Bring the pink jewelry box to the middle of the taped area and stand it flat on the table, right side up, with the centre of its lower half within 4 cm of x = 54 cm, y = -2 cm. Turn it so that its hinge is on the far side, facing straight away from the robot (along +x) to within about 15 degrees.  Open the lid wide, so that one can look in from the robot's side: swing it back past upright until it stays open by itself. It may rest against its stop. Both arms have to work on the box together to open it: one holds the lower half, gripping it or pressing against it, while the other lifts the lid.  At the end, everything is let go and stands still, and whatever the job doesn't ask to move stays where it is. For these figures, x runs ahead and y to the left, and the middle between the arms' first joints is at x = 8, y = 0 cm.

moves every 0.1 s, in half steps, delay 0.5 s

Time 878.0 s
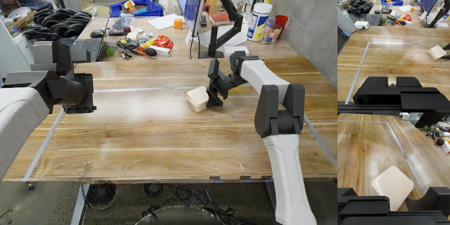C546 R537652413430569518520494598073 L443605355500568574600498502000

R390456447512468505500 L552604569504602499500
R389446449514466507500 L554602562505604495500
R388448445514466507500 L553586558506604490500
R392448446514470507500 L551566557508602485500
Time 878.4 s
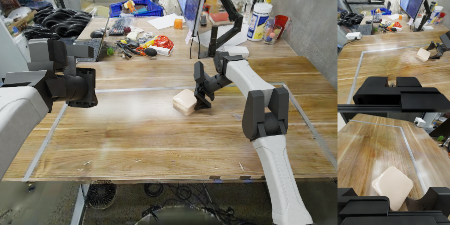C546 R520653407427568505500492600073 L446603363520559578597500476000

R410448450512478507500 L549562545505600480500
R423446452510484508500 L550570530496596478500
R431448459510488508500 L546576525492586479500
R434448462510492508500 L542576524490576480500
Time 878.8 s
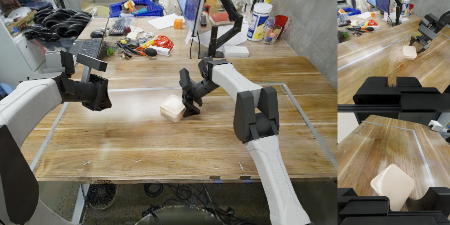C546 R508654400427569496487492599073 L450619372549560562580497440000

R451446472510494508500 L542574509491556484500
R468444480510496508500 L543570497493540489500
R492438500513498509500 L542552470487524491500
R514430515513502511500 L538530473492516492500
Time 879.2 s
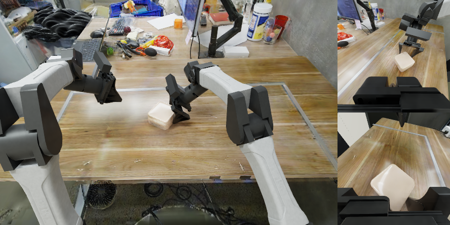C546 R496654390428568487476493597073 L454628389577554533539500408000

R527414522510518520500 L529520476490510492500
R532398525505534526500 L518520476488506493500
R534384518499556534500 L513522478488504493500
R519370518499570542500 L513522480488504493500
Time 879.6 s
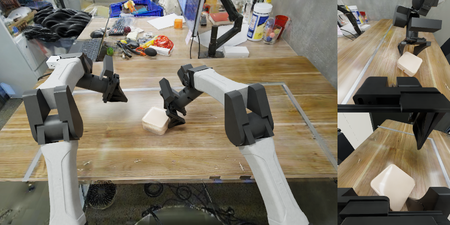C546 R493654386429568485473494596073 L456637395584552516518502402000

R499384490502570539500 L513522480488502493500
R485396475507566535500 L511522480488502493500
R474434466508546521500 L511528480486502493500
R471466460506528509500 L508532483486502495500
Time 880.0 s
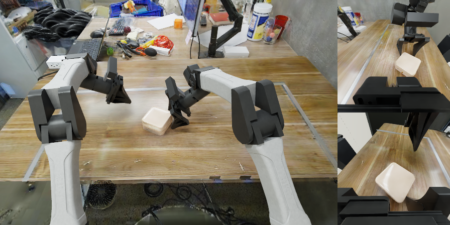C546 R499651384424564490486499599073 L458637394585551514515503401000

R472472487510516506500 L507530488489502497500
R484472502511512503500 L504528491491502498500
R493462519514510505500 L504520493493500498500
R494456522516508504500 L503516495
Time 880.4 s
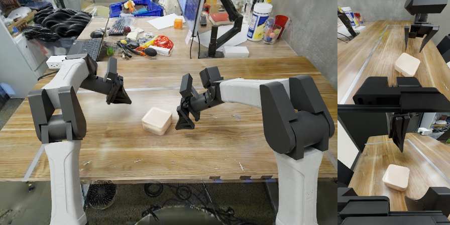C546 R503644375418557509515507599073 L459637394585550513514501401000

R495456518516506504500 L503514497
R495458518516506504500 L503514497
R493462514514504505500 L501512498
R494474508509502504500 L502512499
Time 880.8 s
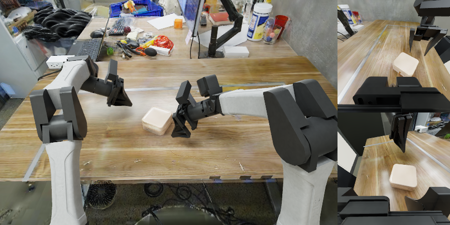C546 R501646369418556512522511597073 L459639392586550511514498401000

R496490501 L501508502
R498506494 L501506502
R500510492
R498508494
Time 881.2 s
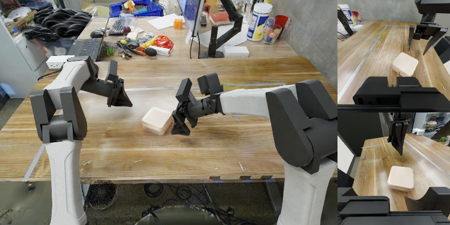C546 R500643371418555516524507597073 L460639392586549510514497401000

R499504498 L499500504
L499500504
hold
hold
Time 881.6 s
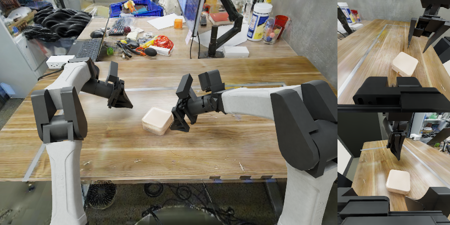C546 R500640372418553519525504597073 L460640391587549509514495401000

hold
hold
hold
R501506502500500500460 L503502505502500501500
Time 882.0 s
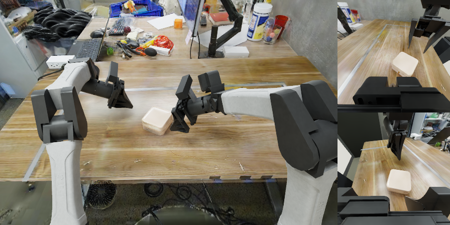C546 R500640372417553519525504597073 L460640392587549510514496401000

R499508504502500499460 L505508509504500501500
R503520510502500499460 L513518509
R504530514502498499461 L520526505504500501500
R505542517502500499482 L525528501
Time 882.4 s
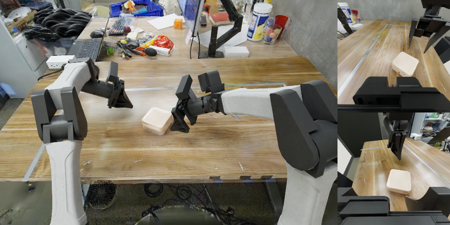C546 R500640372417553519525504597073 L460641392587549510514496401000

R508556521 L526522503507500502500
R504558522 L527502507513498503500
R500556523500500500500 L527486509515498502500
R488546524 L530470504517498502500
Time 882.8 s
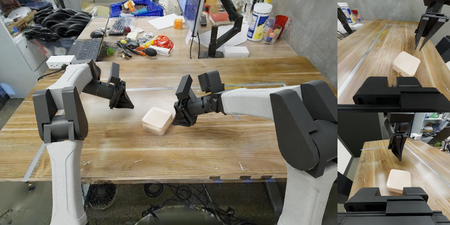C546 R500640372417553519525504597001 L461645392587549510514495401000

R478536527500500500500 L537466500515498502500
R472522533 L542468495513500503500
R465508539 L543470490509500504500
R463502531504498501500 L538470494509500504500
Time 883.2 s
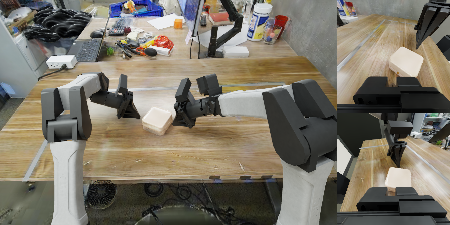C546 R499646374418554518525505597000 L466654389587549508514491401000

R465506524 L529470494509498504500
R486510516500492500500 L524466498510494506500
R498510509500486500500 L524460496509490504500
R510506508500478500500 L530456488507486504500
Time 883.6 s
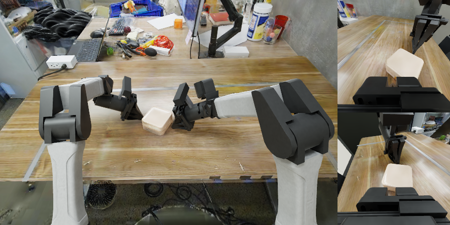C546 R497651376418555517524506597000 L472654387587548509514493401000

R521502509501472502500 L537452482507484502500
R525502510501470504500 L545450473504484501500
R526500512503470505500 L550450470504484499500
R521500509504468507500 L552450469503482497500
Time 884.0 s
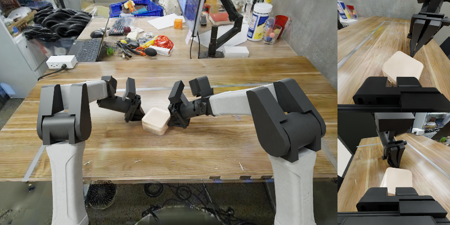C546 R495650377418555516523507597000 L474655387587548512516495401000

R516500504502468508500 L549450474505480497500
R508500498500466508500 L548450479507478496500
R504502493498466509500 L551450480509478495500
R503504487497466511500 L553450482509478495500
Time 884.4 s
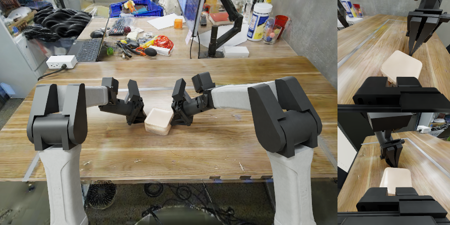C546 R500650379418557508515508599000 L477654382583551521526496404000

R504504482495468512500 L555450483509478495500
R500506477491468511500 L557450487511478495500
R497506474489468511500 L557452487511478495500
R495504472489470511500 L557452489514478496500
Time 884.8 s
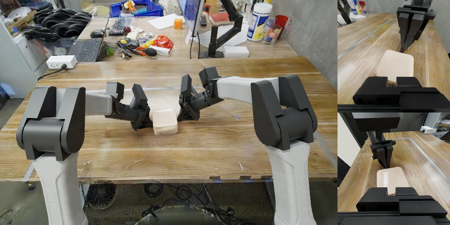C546 R505649383419558501504505600000 L482654376580552529537495407000

R494506469487472512500 L556452493514478496500
R492508471487476512500 L556452493515482496500
R489510476487480512500 L555454496515486494500
R485516475485486512500 L541458499515490494500
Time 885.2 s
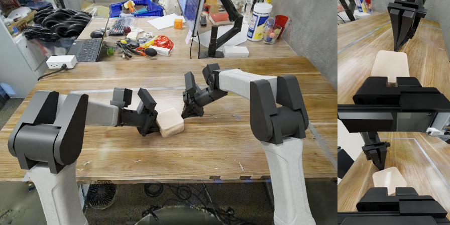C546 R509649386419559493493502600000 L489654371577554535546493412000

R485520475485490512500 L531460506515494496500
R488522478482496511500 L518462505515498496500
R490522484482500509500 L511464501515500496500
R498520501479508508500 L504466478514502496500
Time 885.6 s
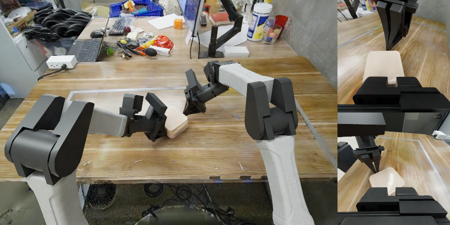C546 R510648388420558487483499599000 L497655366573555541553493416000

R507516517479514508500 L496468455510504497500
R520502528482518509500 L482462441504512501500
R533486537486520508500 L469456440500518500500
R549464534494520508500 L456436468500528500500
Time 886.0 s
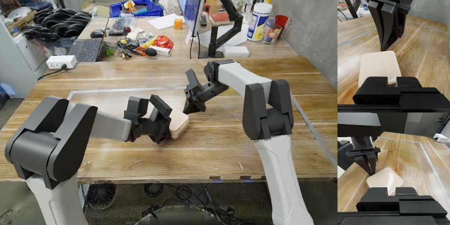C546 R510648389419557486481497598000 L499655365572554543555493417000

R560452529500520506500 L443426488499536498500
R561460504502522506500 L437430521500542500500
R557452487508524506500 L443430542505546497500
R546446469512532507500 L457456547501550498500
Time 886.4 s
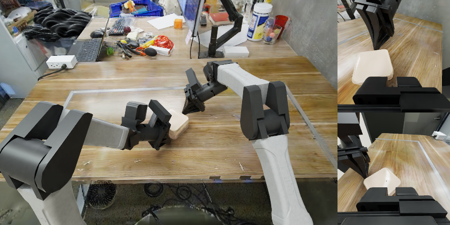C546 R510648391418556487486502599000 L498653357575553540551493414000

R535438478521538507500 L462488535493550498500
R522446475521546507500 L475500532487548499500
R514458475520550505500 L486494533487546499500
R502470470516550504500 L498484540491540498500
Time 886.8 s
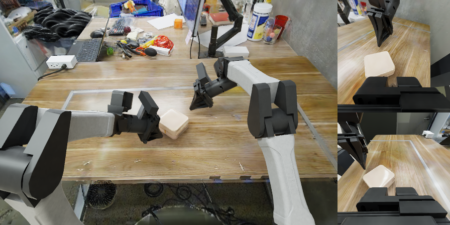C546 R520646390417555493497508600000 L489642363581551529537495407000

R495474472515548502500 L507478540493536498500
R480480480515540502500 L510486537498530499500
R472486483515532502500 L514494536502524499500
R478506496513522503500 L512512520502518499500
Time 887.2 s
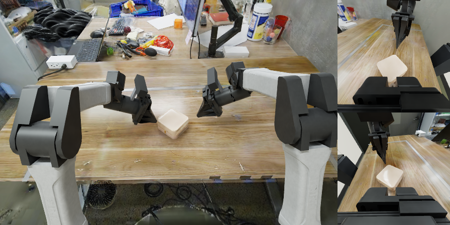C546 R524641377416554509515508599000 L485642376586550510516493402000

R486524504511514501500 L508526512504512501500
R496530509506508500500 L505526495500508500500
R500530508504506501500 L503518489498504501500
R500524508 L501504489
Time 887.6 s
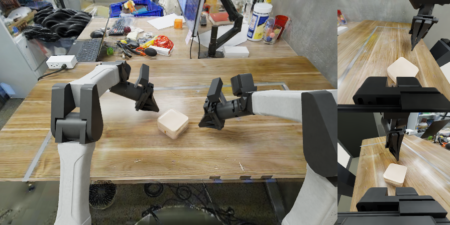C546 R522641366420555524533506594000 L486642389587549499501496400000

R499524504 L500500492
R499520504 L499492498
R499520504 L501486502506502500500
R501520502 L501486502506502500500
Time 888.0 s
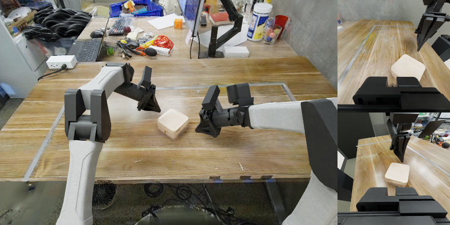C546 R520644365421554529537504593000 L487648391587549495497496400000

R500522500 L501486502506502500500
R500518500 L501486502506502500500
R500512500 L499486502
L499486502
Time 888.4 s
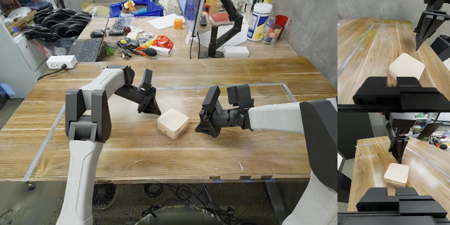C546 R520645365421553531538503593000 L487649389587549494497493400000

L499486502
L499486502
L499486502
L499486502
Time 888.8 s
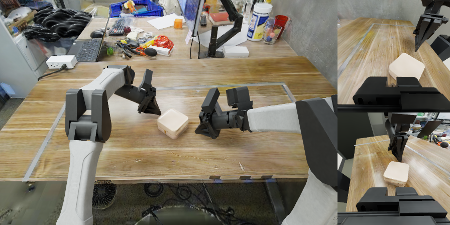C546 R520647365421554530538504592000 L487649389587549494496494400000

R497500503 L499488502
R492502508 L499488502
R477506515 L500494500504500501500
R465508522 L499500498
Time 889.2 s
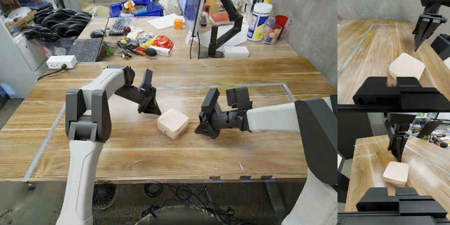C546 R520647366421553531539504592000 L487649389587549494496495400000

R456504530 L502506493504498499500
R455494539506502500500 L504514493
R461486548509502502500 L512516491
R466482549509502502500 L521512492
R469482546509502502500 L526510489500496500500
R472484541507500502500 L527508486
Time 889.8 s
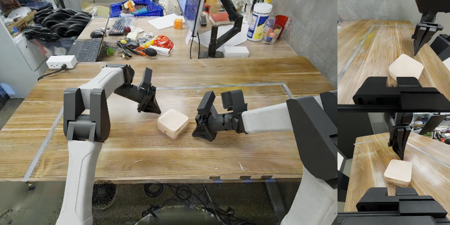C546 R517652365422555528538507592000 L487648389587549495496496400000

R480486532505494503500 L523504494500492500500
R489486528502490501500 L518504504501490502500
R503482528502484501500 L519502507498484501500
R517480531502478501500 L524502504496482501500
